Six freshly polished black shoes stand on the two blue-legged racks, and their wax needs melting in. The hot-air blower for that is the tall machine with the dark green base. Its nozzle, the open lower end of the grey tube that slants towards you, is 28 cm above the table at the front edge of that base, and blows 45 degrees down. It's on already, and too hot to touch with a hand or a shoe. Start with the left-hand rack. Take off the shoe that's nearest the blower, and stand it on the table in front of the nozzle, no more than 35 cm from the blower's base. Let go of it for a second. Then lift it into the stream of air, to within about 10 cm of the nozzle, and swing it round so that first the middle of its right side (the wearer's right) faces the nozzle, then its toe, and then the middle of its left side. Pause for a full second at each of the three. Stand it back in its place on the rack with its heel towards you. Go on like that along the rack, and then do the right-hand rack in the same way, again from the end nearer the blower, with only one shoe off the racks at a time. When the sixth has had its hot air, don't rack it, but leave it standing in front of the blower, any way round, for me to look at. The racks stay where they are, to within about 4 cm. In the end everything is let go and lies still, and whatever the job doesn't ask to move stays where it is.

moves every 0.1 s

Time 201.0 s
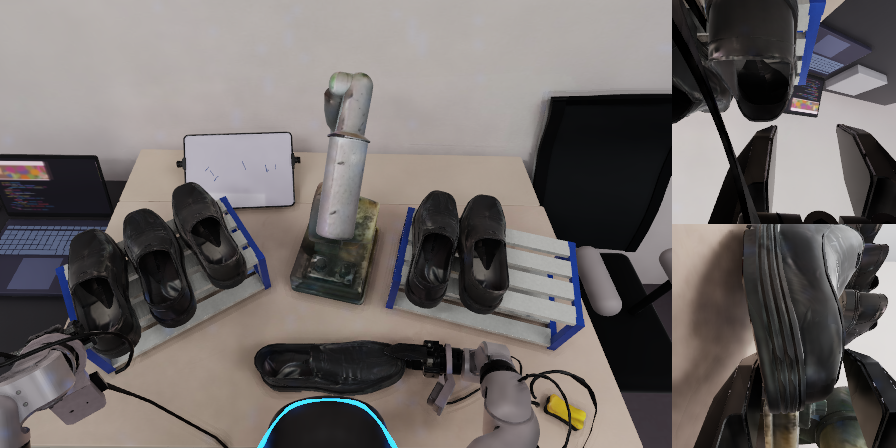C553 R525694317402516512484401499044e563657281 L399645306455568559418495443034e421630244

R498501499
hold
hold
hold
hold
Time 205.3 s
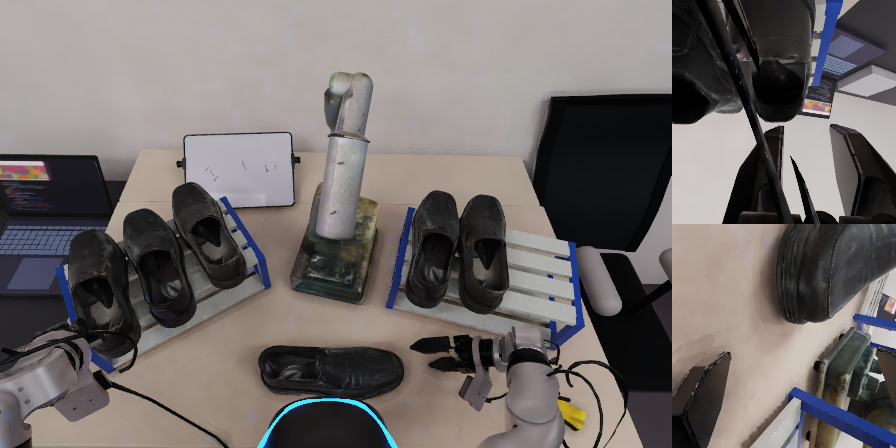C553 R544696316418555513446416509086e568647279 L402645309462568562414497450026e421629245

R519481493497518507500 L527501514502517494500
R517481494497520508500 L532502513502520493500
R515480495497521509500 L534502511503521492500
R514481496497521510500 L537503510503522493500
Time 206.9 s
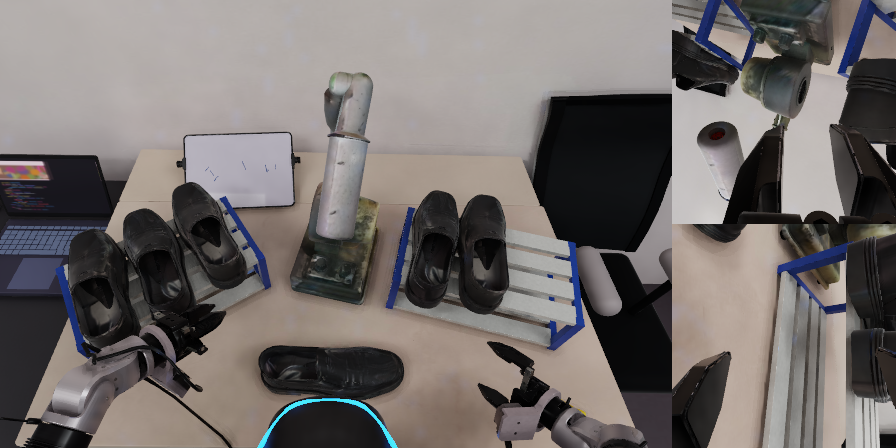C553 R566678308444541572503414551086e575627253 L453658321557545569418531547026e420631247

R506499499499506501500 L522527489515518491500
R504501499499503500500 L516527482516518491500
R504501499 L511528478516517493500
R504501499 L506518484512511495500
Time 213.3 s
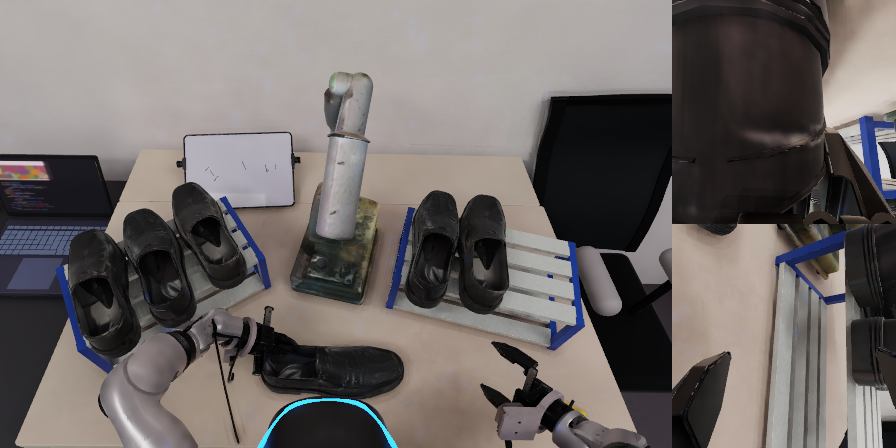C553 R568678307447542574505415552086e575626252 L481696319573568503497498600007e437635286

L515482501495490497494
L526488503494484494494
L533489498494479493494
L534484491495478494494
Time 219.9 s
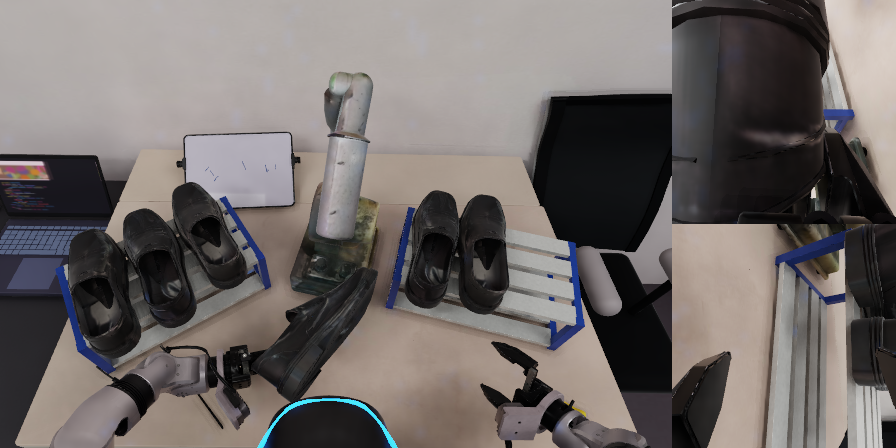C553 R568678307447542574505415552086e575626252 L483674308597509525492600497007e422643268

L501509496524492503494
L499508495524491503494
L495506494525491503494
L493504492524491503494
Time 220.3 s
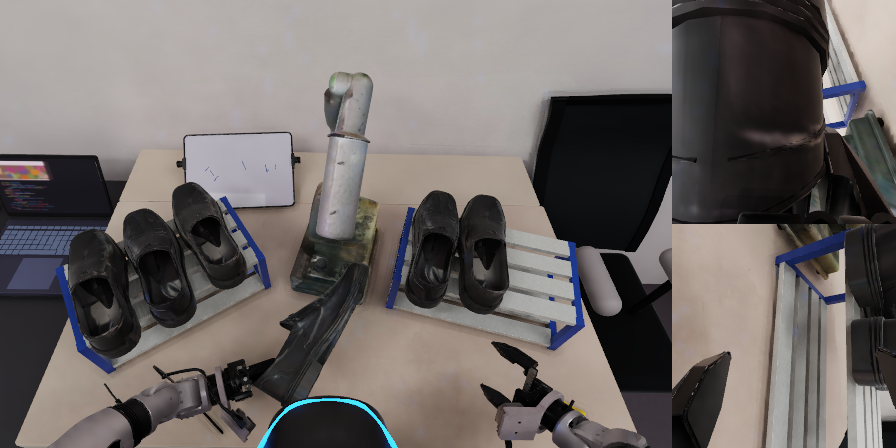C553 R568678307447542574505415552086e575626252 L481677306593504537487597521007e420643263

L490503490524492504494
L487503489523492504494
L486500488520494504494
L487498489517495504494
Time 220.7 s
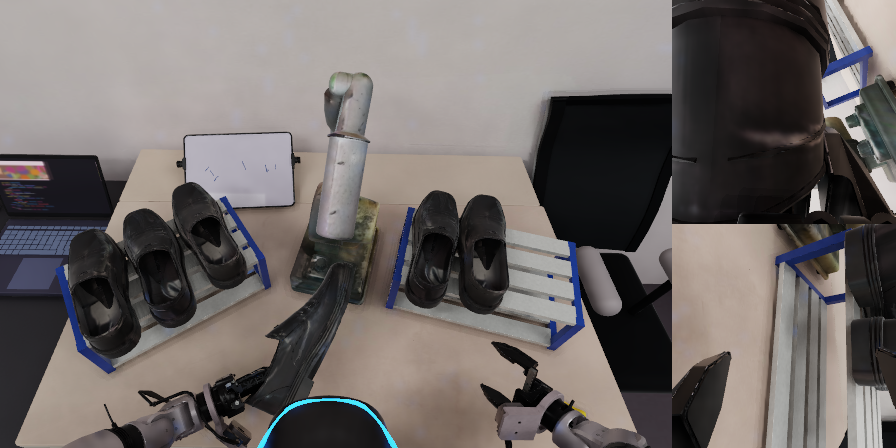C553 R568678307447542574505415552086e575626252 L476678303589499546479589541007e419643258

L490497490513497503494
L495499492509498502494
L495499493506499502494
L495499493506499502494
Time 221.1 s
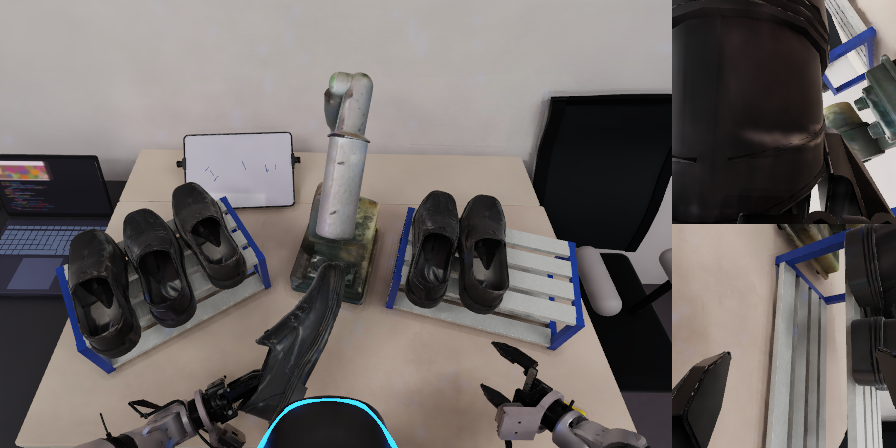C553 R568678307447542574505415552086e575626252 L474677302587496549476584549007e419642257

L494499492506499502494
L494500491506499502494
L494499492505499502494
L497500493503500502494
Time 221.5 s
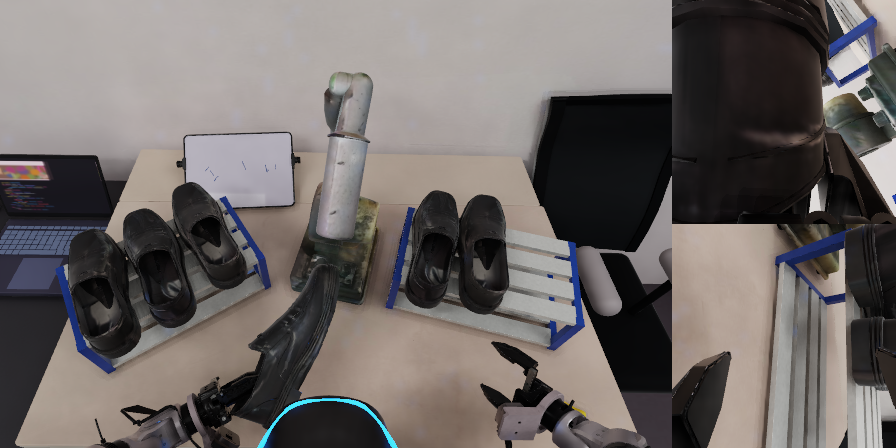C553 R568678307447542574505415552086e575626252 L471676301587495550474580553007e419641255

L499501495
L501501495
L501501495
L501501495
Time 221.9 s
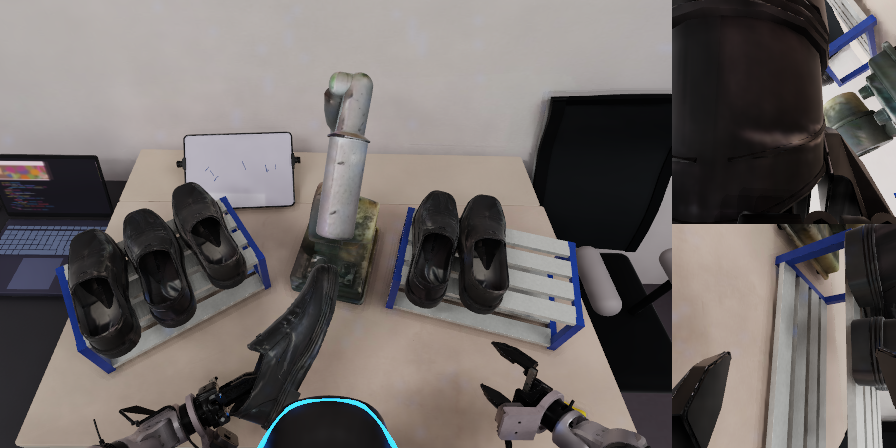C553 R568678307447542574505415552086e575626252 L471676301587495550473580554007e419641255

L501502496
L501502497
L500501498
hold
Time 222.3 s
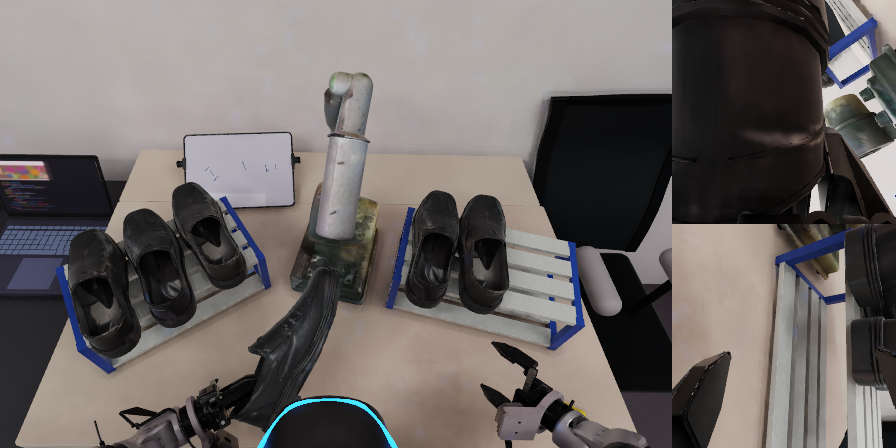C553 R568678307447542574505415552086e575626252 L471676300587495549473579555007e419641255

hold
hold
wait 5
L509496506504501504494
L518492513507502508494
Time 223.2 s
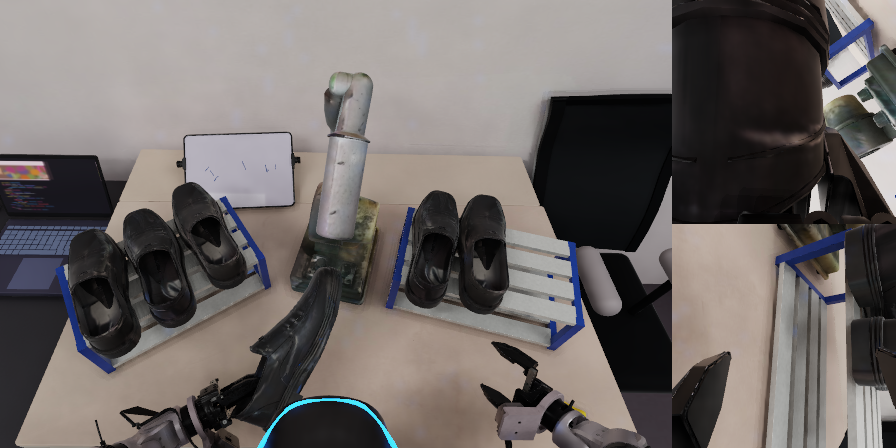C553 R568678307447542574505415552086e575626252 L472676301587498549470578556007e419640255

L526485518511504513494
L529482518512506515494
L527479518512506517494
L524477518512505518494
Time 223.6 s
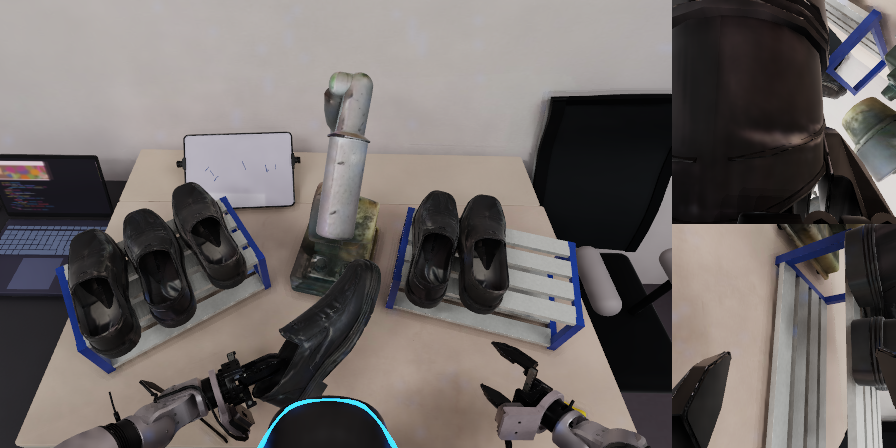C553 R568678307447542574505415552086e575626252 L481670307590508543462563568007e419639258

L520474517513503518494
L517473516514502518494
L514473514514501518494
L512473513515501517494
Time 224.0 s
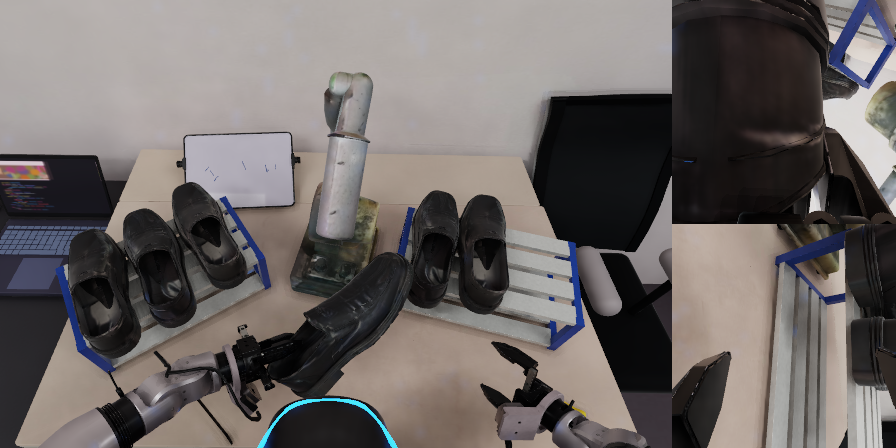C553 R568678307447542574505415552086e575626252 L487663311588520542453545576007e420635259

L509474511515501517494
L507474511515501517494
L505474510515500518494
L503475509515499518494
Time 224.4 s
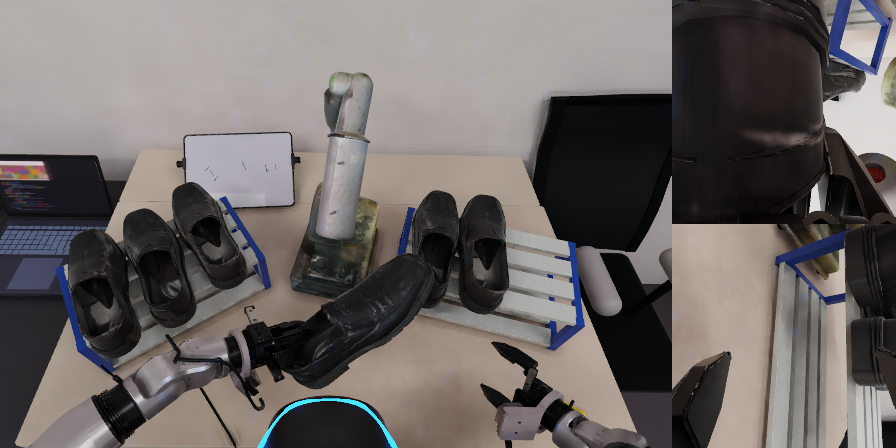C553 R568678307447542574505415552086e575626252 L490655314583534543449518584007e421632262

L498475508514498518494
L496475507514498518494
L492474506514497518494
L489473506514496517494
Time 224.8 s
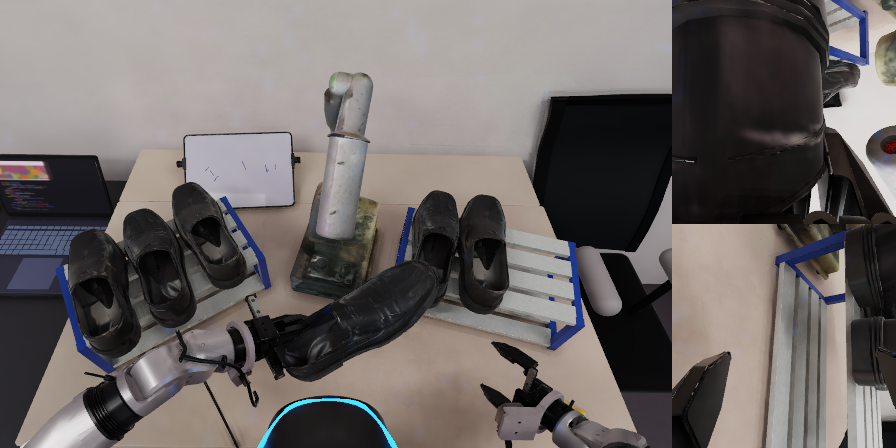C553 R568678307447542574505415552086e575626252 L489648313574547548450493586007e423628263

L484473503513495518494
L482474500512494518494
L478480497511492518494
L477486495510491517494
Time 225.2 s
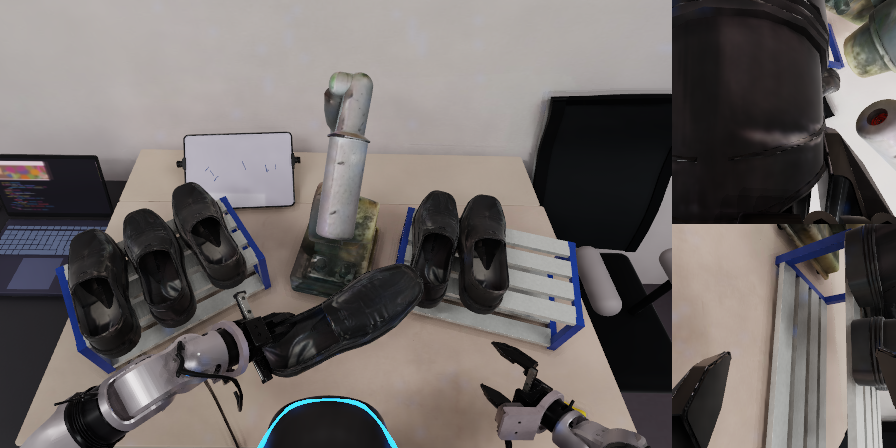C553 R568678307447542574505415552086e575626252 L483643311560557556451470582007e424625262

L479495500510490517494
L483501506511490518494e504496509
L491510517512493518494e508498520
L499516523513496518494
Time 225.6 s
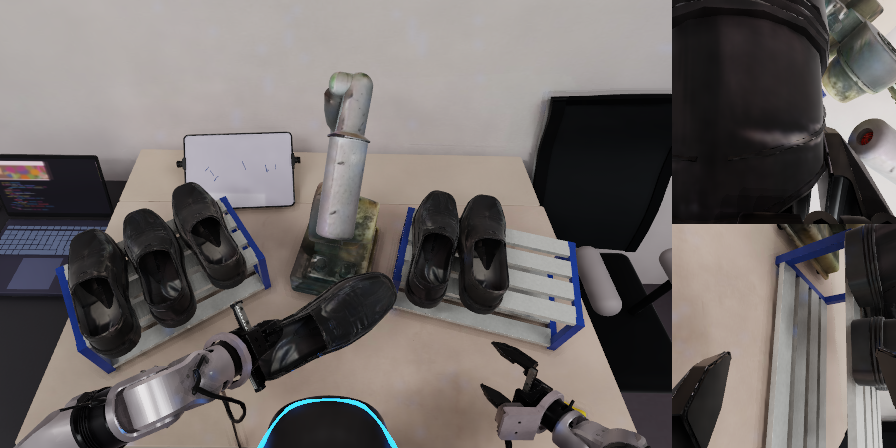C553 R568678307447542574505415552086e575626252 L479648311542564564456453576007e425623265

L504515529514500518494
L504511531513502517494
L501503525510501511494
L500495520509501511494
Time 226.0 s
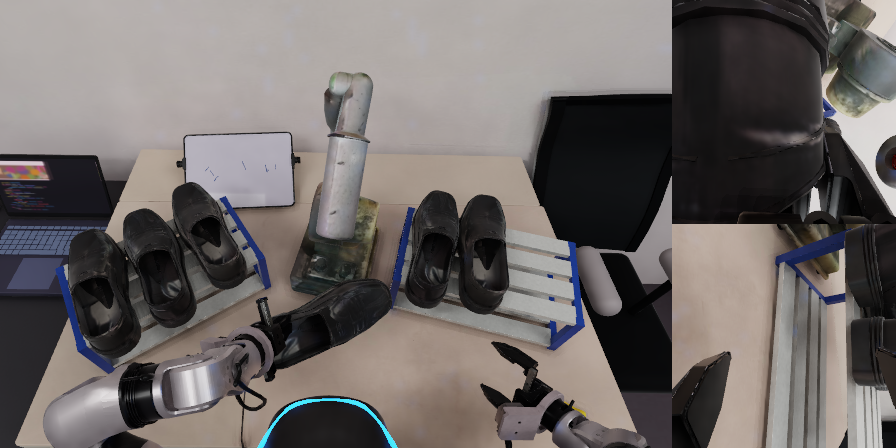C553 R568678307447542574505415552086e575626252 L481655317533567567471440574007e430623275

L502491517508504514494
L506487515506505516494
L506480516507503516494e520476506
L507473520509500513494e524472503
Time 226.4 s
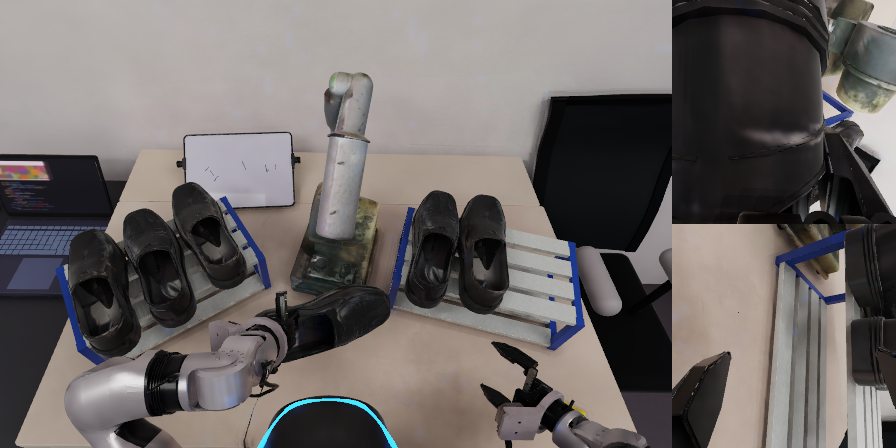C553 R568678307447542574505415552086e575626252 L483654319527571565490435575007e435620279

L508474524509497511494
L504482521507496506494
L500484516507495502494
L497486512507496499494
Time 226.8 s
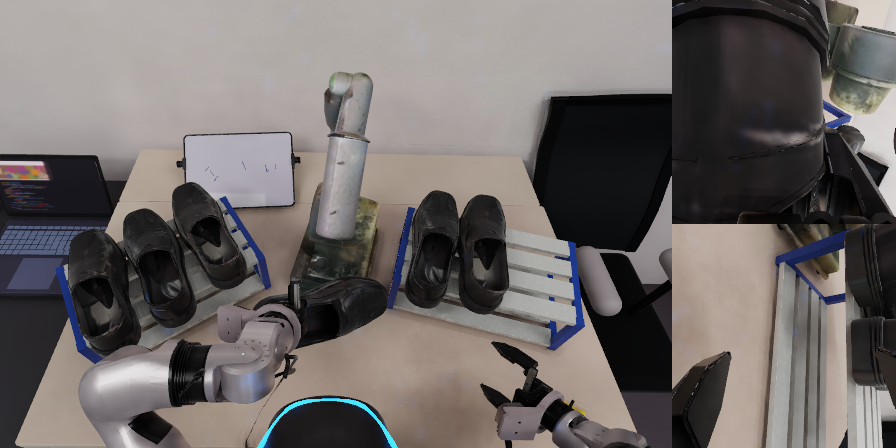C553 R568678307447542574505415552086e575626252 L485650322519572567498433574007e441614280

L499486510507497498494
L500486509507498498494
L500486509507498498494
L500488508506498498494
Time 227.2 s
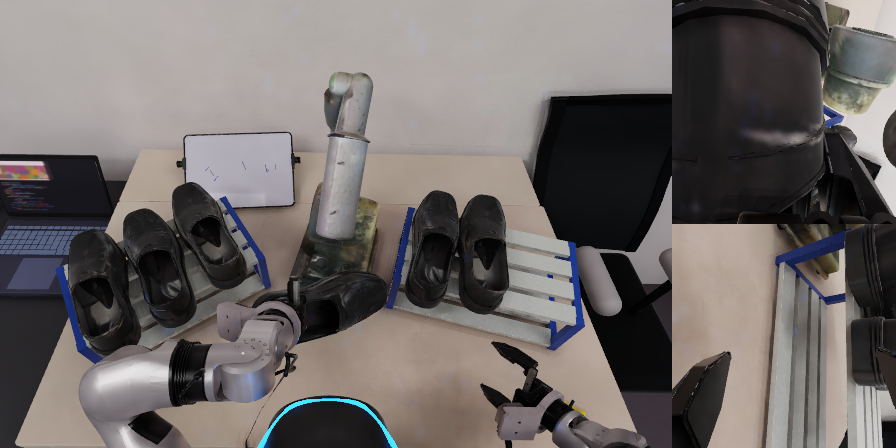C553 R568678307447542574505415552086e575626252 L485649324519570569496430571007e441614280

L500492505504499499494
L500496502
L501498500
hold
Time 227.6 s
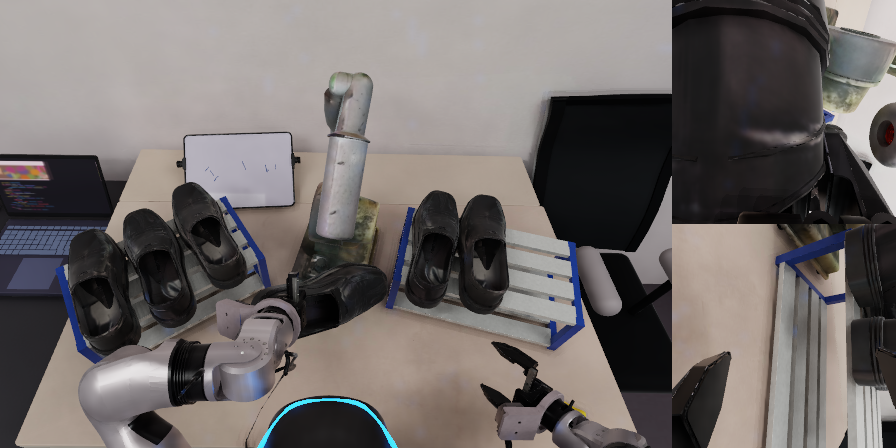C553 R568678307447542574505415552086e575626252 L485647325519568571495428569007e441614280

hold
hold
hold
hold
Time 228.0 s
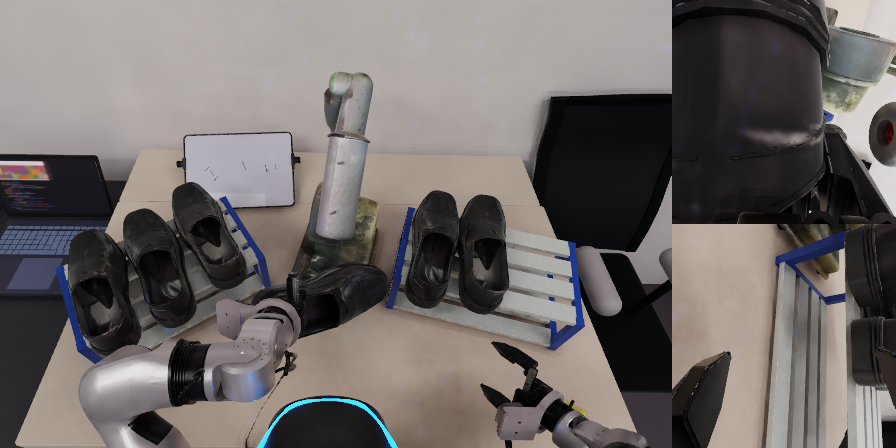C553 R568678307447542574505415552086e575626252 L485647325519568571495428569007e441614279

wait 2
L493508496497499496494
L487516493493498492494
L483525489489496487494
L487528487488498485494
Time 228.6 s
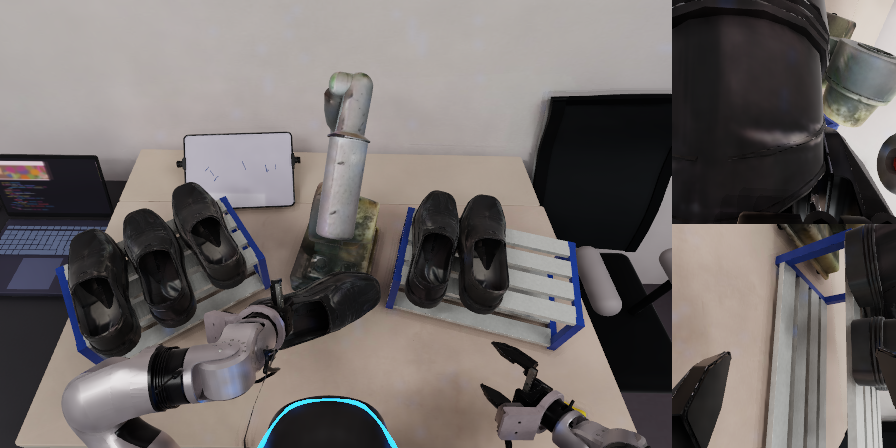C553 R568678307447542574505415552086e575626252 L480653322522571566484436575007e435618277

L493530486487499483494e476515482
L498531487487500483494e480514483
L504534486486500482494
L503536484484499482494
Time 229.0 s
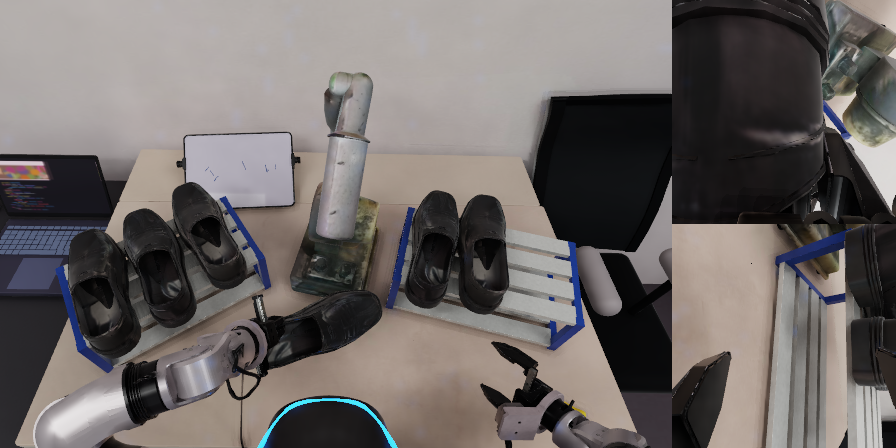C553 R568678307447542574505415552086e575626252 L477664318535575556470452582007e428624271

L505533484485498482494
L507531485486498481494
L509532484486498481494
L509532484487497481494
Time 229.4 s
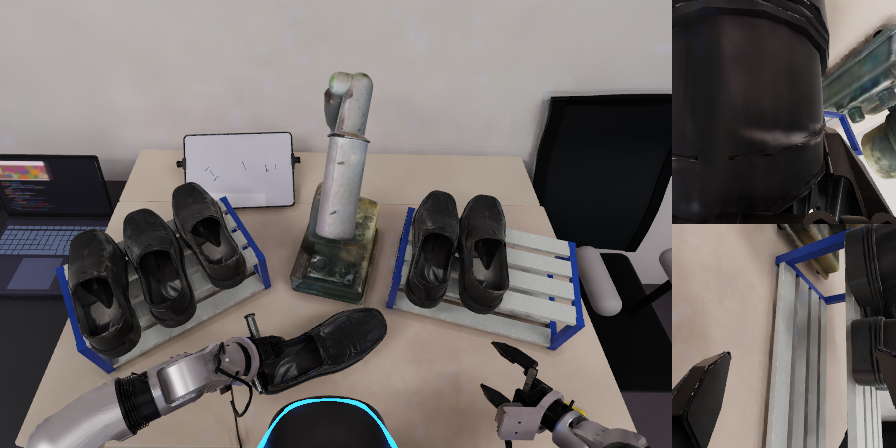C553 R568678307447542574505415552086e575626252 L477675314546575547458471586007e424629268

L510530485488497482494
L509528485489496482494
L505525489492497485494
L502520495495497488494
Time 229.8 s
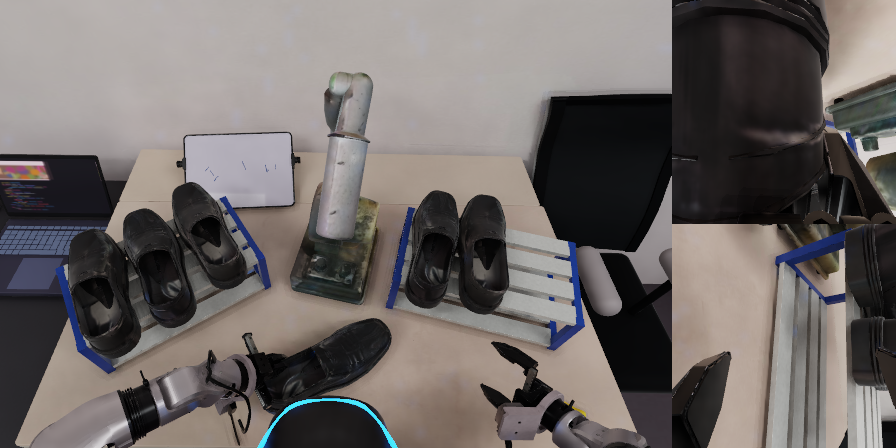C553 R568678307447542574505415552086e575626252 L479686310556572541449490585007e422634265

L501516497497498490494
L502512496497499492494
L504510495498501494494
L506508495498502495494
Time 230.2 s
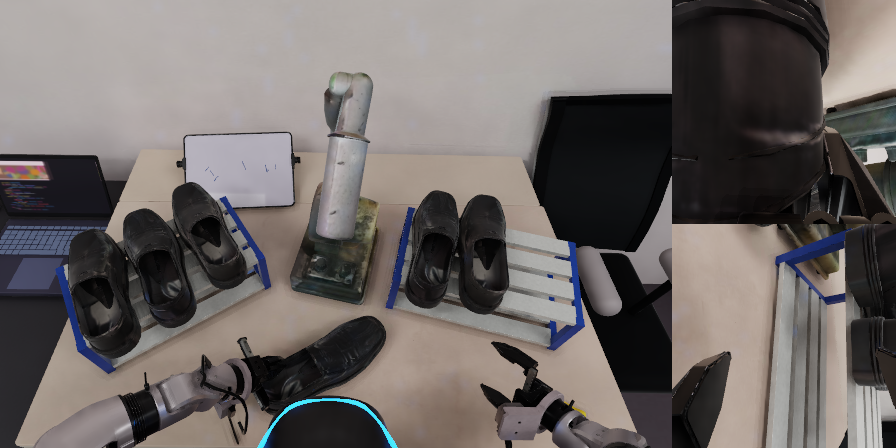C553 R568678307447542574505415552086e575626252 L477691311558569544445494583007e422637265

L507508494498502496494
L506508494498502496494
L506508494498502497494
L505507495498501497494
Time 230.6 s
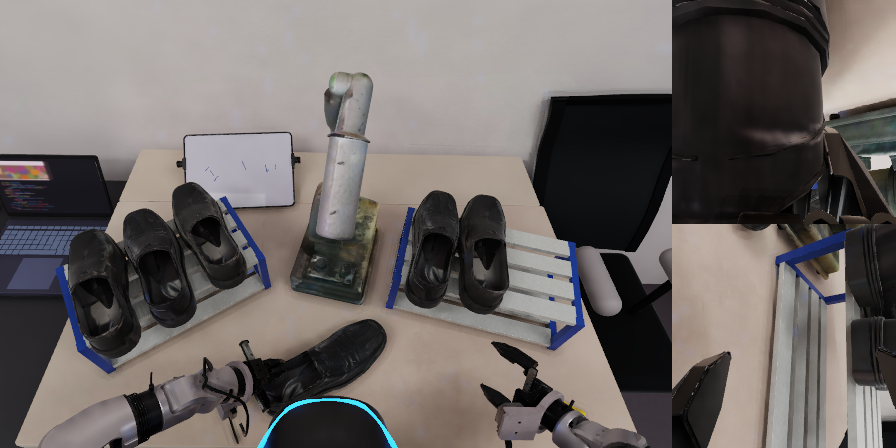C553 R568678307447542574505415552086e575626252 L477695311559569543446494584007e422638266

L506505494498501497494
L506502494498501496494
L506501493497502496494
L505501493497502497494
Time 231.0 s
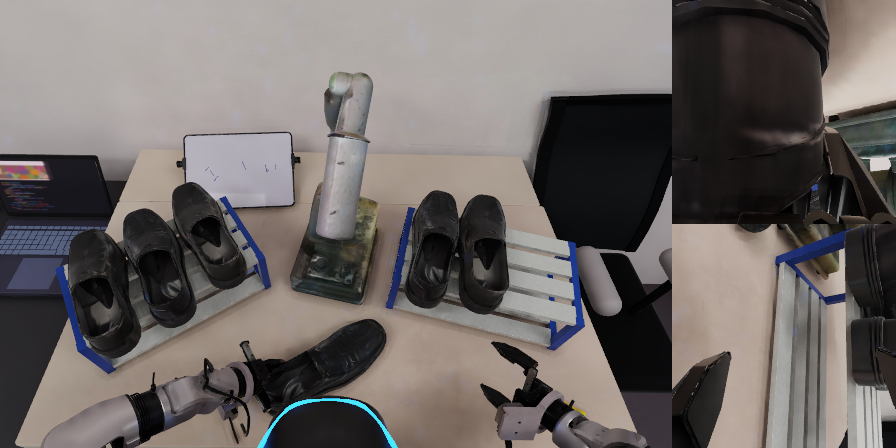C553 R568678307447542574505415552086e575626252 L477696311559568544445494583007e422639267

L505500493497502497494
L506500493497502497494
L505500494497501497494
L504500495
